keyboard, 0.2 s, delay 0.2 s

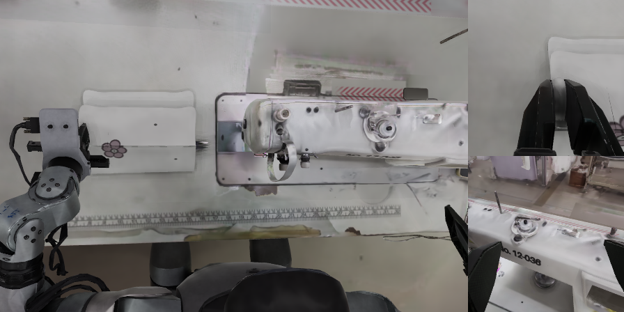R 388 444 -55, -36 28 89, 93 3 37, 82. L -156 684 48, 1 78 63, 100 -1 -1, 9. Camera 752, 15 99 0, 99 -15 0

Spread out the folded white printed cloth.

L> a3 r9 s10 i5 x9
